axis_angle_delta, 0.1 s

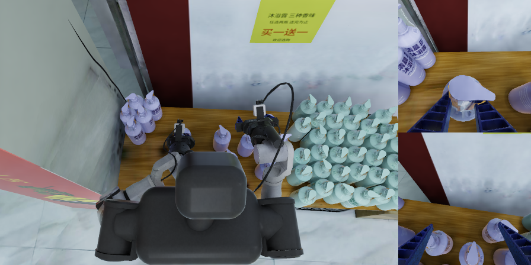R 438 -224 354, 79 12 -60, 15 -99 -1, 103. L 422 74 197, 78 -2 -63, -4 -100 -1, 33. Camera -40 3 1474, 34 -1 -94, -1 -100 0

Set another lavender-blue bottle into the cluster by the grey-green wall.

left position: 1.0 3.1 0.6; rotation: -0.10 -0.17 0.98 5.6; gripper: 0.0
